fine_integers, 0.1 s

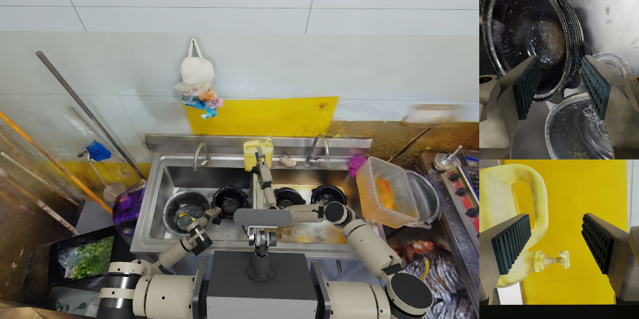R 642 -5 237, 98 21 3, -2 -8 100, 45. L 451 193 -88, 51 -24 -82, -72 40 -57, 35. Camera -103 46 1269, 56 3 -83, 4 -100 -1
64174,-489,23660,11383,13057,14294,4485,45134,19295,-8814,-13914,23376,-7009,3483

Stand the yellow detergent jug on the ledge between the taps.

63684,-695,24923,11377,13049,14294,4463,45155,19288,-8787,-13914,23378,-7006,3528
